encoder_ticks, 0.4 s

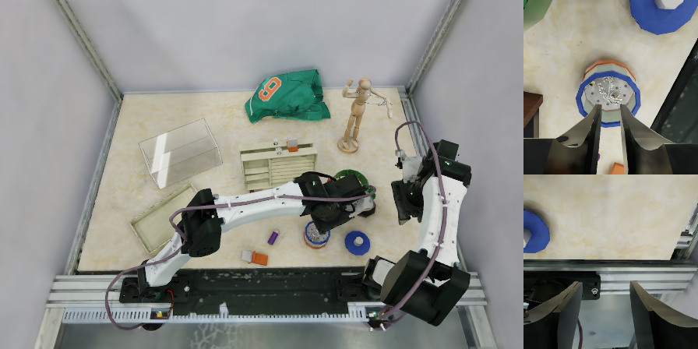R joints -25 66 60 -73 0 -30, 155 -397 146, 16 -7 -98, 8 -99 9, 45. L joints -73 130 119 -55 -1 -1, 157 -181 96, 13 -39 -91, -95 -31 0, 17. Camera -165 -23 952, 50 2 -87, 0 -100 -3
1758,2794,2728,1213,2043,1704,45,1222,3529,3406,1423,2038,2039,17

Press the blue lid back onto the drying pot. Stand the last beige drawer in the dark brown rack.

1758,2794,2728,1213,2043,1704,46,1240,3310,3147,1436,1974,2071,17
